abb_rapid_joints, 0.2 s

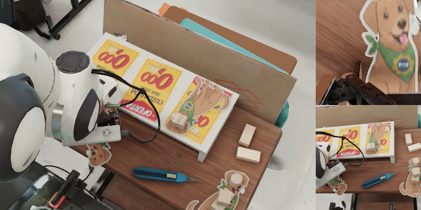R joints 16 27 2 -135 -6 164 -18, 474 166 3, 1 0 -100, -64 77 0, 80. Camera 173 -236 962, 43 28 -86, 55 -83 0
MoveAbsJ [16.3,27.3,1.9,-135.4,-5.8,163.6,-17.8], vmax, fine, tool0;
g_MoveTo 79.6;

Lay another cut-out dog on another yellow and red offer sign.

MoveAbsJ [16.8,27.1,1.7,-135.5,-5.8,163.5,-17.5], vmax, fine, tool0;
g_MoveTo 47.9;
